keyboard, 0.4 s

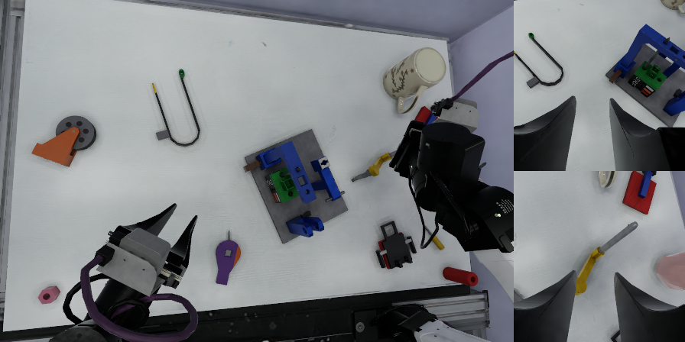R 448 517 118, 43 61 66, 90 -32 -29, 36. L -4 451 -11, 47 20 86, 88 -19 -43, 32. Camera 700, 23 97 12, 97 -23 0

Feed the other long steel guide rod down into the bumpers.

R> d53 f5 s4 i2 e10 l4
